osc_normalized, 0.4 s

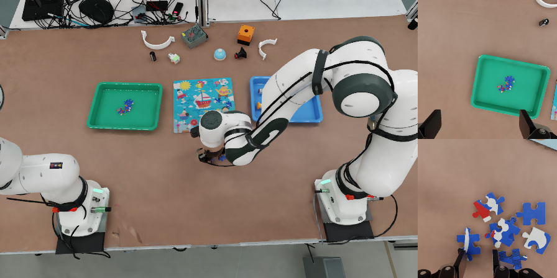R 147 -17 19, 0 -3 -100, 38 -92 3, 34. L 530 491 506, 0 4 -100, 10 -99 -4, 90. Camera -233 9 1076, 41 0 -91, -4 -100 -1

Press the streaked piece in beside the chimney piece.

[-0.001, 0.005, 0.002, 0.001, 0.004, 0.008, 0.24, 0.000, 0.000, 0.000, 0.000, 0.000, 0.000, -1.00]
